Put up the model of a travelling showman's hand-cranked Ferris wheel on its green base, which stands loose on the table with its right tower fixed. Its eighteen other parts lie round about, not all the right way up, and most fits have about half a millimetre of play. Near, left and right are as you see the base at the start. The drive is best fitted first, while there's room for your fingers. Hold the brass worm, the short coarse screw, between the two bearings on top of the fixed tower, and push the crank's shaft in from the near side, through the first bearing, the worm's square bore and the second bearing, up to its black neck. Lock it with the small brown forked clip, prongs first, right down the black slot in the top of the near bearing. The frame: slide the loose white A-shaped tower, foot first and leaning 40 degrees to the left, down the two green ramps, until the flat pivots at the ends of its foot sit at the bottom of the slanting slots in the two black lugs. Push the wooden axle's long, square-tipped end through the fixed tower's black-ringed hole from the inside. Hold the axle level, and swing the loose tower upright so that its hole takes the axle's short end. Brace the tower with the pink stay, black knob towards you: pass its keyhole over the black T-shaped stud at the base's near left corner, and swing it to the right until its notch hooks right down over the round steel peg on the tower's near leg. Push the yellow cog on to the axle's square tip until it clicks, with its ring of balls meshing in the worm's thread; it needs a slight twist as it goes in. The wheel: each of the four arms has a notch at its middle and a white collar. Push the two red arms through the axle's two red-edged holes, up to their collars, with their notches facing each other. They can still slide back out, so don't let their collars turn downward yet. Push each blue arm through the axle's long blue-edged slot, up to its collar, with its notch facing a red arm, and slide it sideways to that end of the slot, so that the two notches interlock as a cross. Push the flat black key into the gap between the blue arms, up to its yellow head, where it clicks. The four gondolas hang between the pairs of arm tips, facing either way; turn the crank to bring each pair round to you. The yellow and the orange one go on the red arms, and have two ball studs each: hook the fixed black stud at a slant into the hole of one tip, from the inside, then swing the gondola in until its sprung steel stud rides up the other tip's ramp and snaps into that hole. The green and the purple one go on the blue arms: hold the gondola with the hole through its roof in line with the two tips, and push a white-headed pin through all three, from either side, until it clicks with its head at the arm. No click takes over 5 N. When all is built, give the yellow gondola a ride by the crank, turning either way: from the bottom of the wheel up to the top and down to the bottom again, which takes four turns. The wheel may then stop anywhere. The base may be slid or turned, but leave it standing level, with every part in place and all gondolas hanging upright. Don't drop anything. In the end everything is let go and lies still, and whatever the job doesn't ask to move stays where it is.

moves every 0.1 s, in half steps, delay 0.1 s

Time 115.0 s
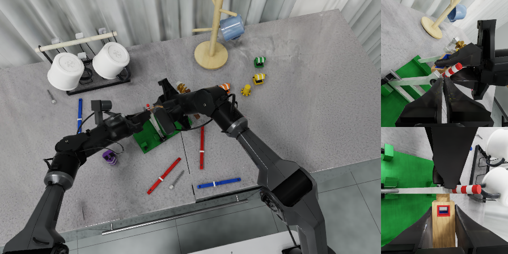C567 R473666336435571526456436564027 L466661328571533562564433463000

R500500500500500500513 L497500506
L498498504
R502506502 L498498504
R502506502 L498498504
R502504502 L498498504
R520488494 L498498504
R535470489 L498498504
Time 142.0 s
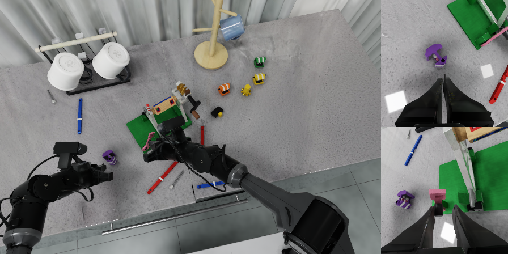C567 R470677312430560538570549552025 L434675291525586544597475494000

R490494483496502496500
R487496485495502494500
R489496485
R489496485
R489496487
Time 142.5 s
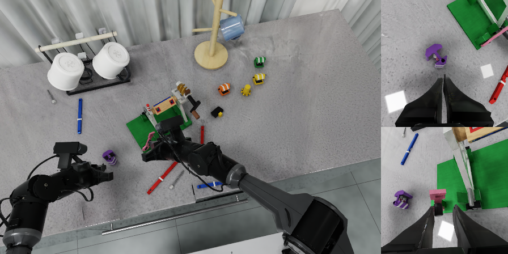C567 R470677312433564538573547550026 L434675291525586544597475494000

R489496487
R487496485
R489498487
R489498487
R491498489
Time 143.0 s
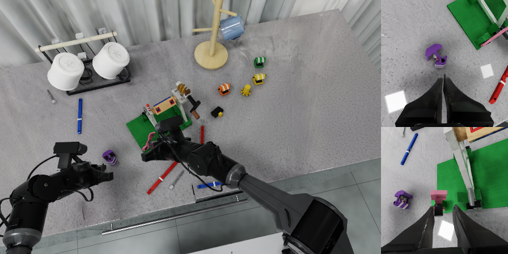C567 R470677312433564538573547550026 L434675291525586544597475494000

R493498491
R496498496
hold
hold
hold
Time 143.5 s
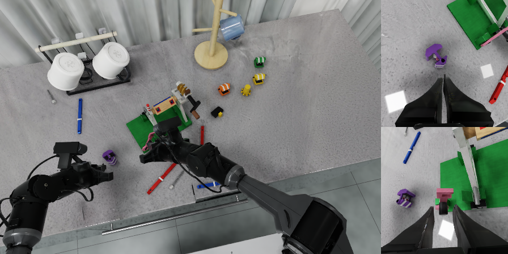C567 R469676311433564538573547551026 L434675291525586544597475494000

hold
R500500500500500500490
R500500500500500500490
R502506502500500500495
R506510503
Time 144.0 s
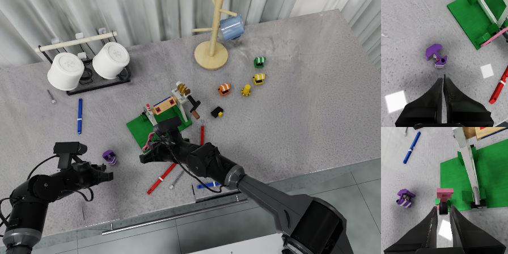C567 R469676311433564537573547550017 L434675291525586544597475494000

R509514505
R513518507500500498500
R517520510
R517520512
R517520514
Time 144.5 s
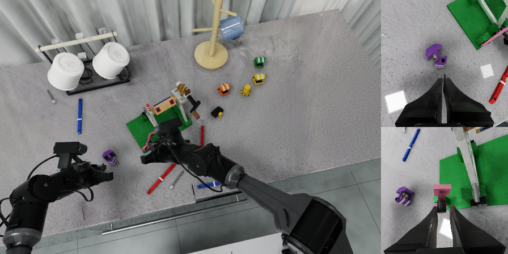C567 R469678310432564536572548550017 L434675291525586544597475494000

R519524514
R521528514
R524534516499504494500
R526538516499504494500
R528542517497504492500
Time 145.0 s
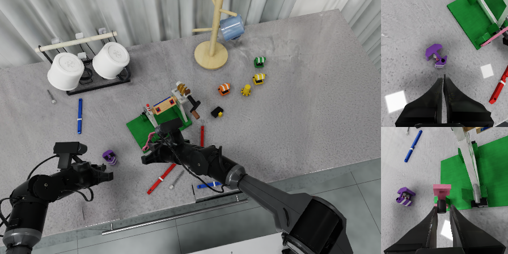C567 R469678310430562536570549551017 L434675291525586544597475494000

R526542518497504492500
R526540516497504492500
R528540515497504492500
R526540516497504492500
R528540515497504490500
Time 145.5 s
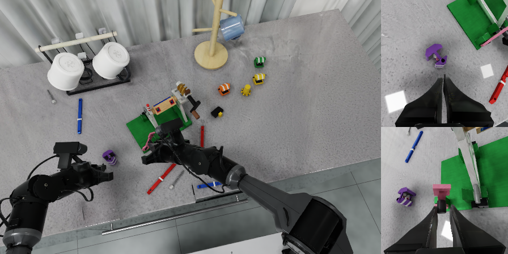C567 R469678310429561536570550552017 L434675291525586544597475494000

R528540515497504490500
R526538516497504492500
R526538516497504492500
R511514505500502496509
R493490495500500502509
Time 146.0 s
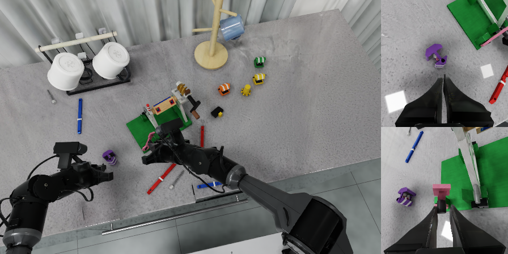C567 R469678310429561536570550552019 L434675291525586544597475494000

R495490492498500500505
R497486488498500498500
R495484492500500496500
R493484495499500494500
R493484495
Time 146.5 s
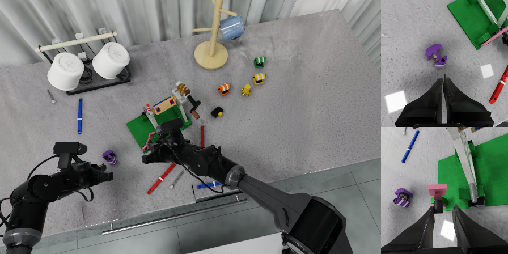C567 R470679311432563537572548550025 L434675291525586544597475494000

R493486495
R493486495
R493486495
R493486495
R493488495
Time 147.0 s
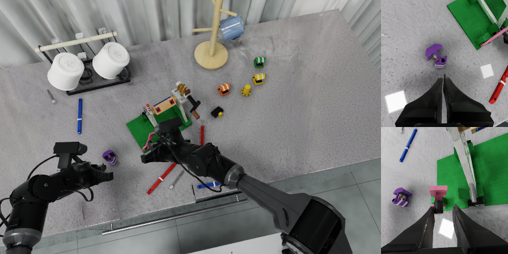C567 R470678311433565537573547549025 L434675291525586544597475494000

R496490496
R498492498
R498492498
R498494498
R500494500
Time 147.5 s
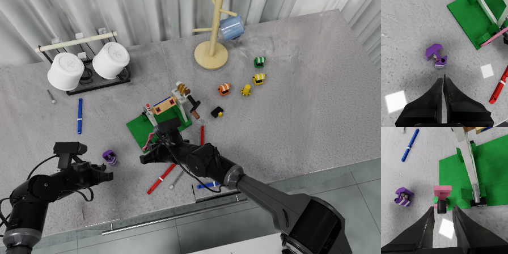C567 R469678310433565537573547550025 L434675291525586544597475494000

R500496500
R500496500
R500496502
hold
hold
hold
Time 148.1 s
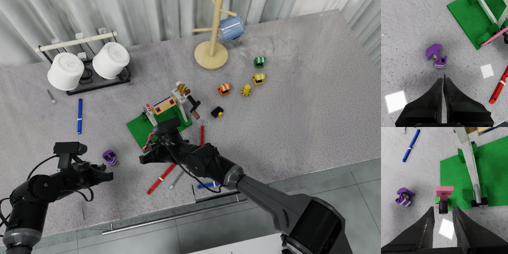C567 R469677310433564537572547550025 L434675291525586544597475494000

hold
R500500500500500500490
R500500500500500500490
R504504504500500500495
R511508505
R515512509
